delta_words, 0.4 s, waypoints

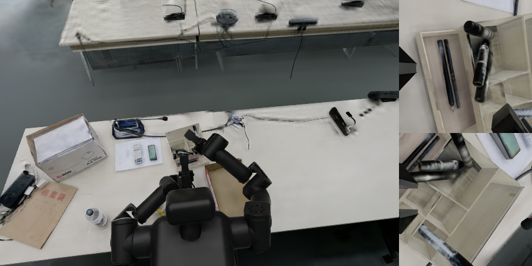R -34 1236 704, -32 83 45, 57 -21 79, 27. L -92 1306 577, -6 79 61, 99 0 11, 0. Camera 1366, -1 84 55, 100 1 0

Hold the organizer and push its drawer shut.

R right 37 down 12 away 31 tipnear 3 cw 24 tipleft 8 open 1 L right 3 down 1 away 1 tipaway 0
